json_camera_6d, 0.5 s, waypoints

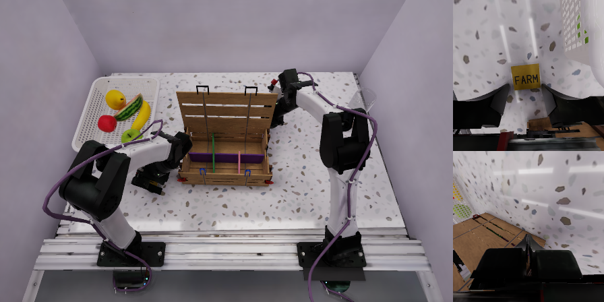R 123 -89 973, -54 25 81, 84 28 47, 0. L -252 98 901, -63 30 72, 16 -85 50, 77. Camera 850, 0 -50 -87
{"right": {"position": [0.123, -0.089, 0.973], "rotation": [0.105, -0.928, 0.358, 0.838, 0.276, 0.471], "gripper": 0.000}, "left": {"position": [-0.252, 0.098, 0.901], "rotation": [-0.763, -0.424, -0.489, 0.157, -0.854, 0.495], "gripper": 0.077}}

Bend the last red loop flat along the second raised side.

{"right": {"position": [0.138, -0.082, 0.979], "rotation": [0.112, -0.917, 0.382, 0.851, 0.287, 0.440], "gripper": 0.000}, "left": {"position": [-0.251, 0.096, 0.905], "rotation": [-0.769, -0.412, -0.488, 0.157, -0.863, 0.481], "gripper": 0.077}}
